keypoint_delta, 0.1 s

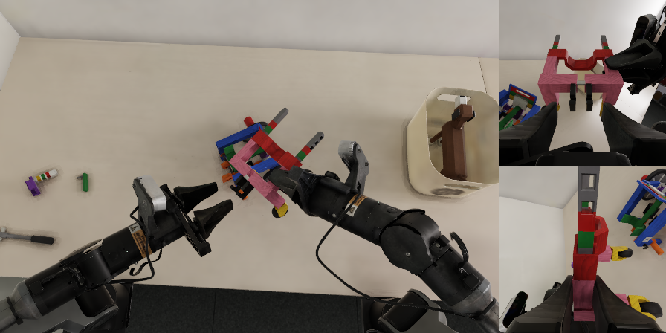R 54 570 204, -71 47 52, 48 87 -12, 17. L -53 596 180, 82 18 54, 56 -39 -73, 45. Camera 878, 0 93 37, 100 0 0

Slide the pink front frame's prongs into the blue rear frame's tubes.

R500500500508515498492485502 L504498502504499493501503500
